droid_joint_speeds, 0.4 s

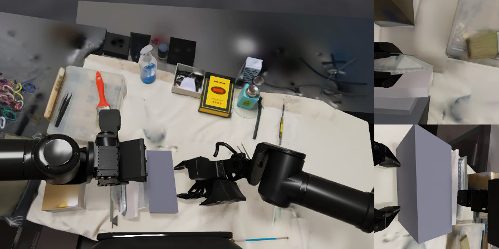R joints -36 -67 76 -128 -30 23 31, 262 -79 40, -4 71 -71, 100 5 -1, 69. L joints -77 47 -108 -129 156 0 76, 279 91 62, 0 0 -100, 5 -100 0, 26. Camera 150 6 846, 33 -14 -93, -4 -99 13

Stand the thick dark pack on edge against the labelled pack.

[0.00, 0.00, 0.00, 0.00, 0.00, 0.00, 0.00, 0.35, -0.10, 0.02, -0.06, -0.04, 0.05, -0.01, -0.03, 0.63]
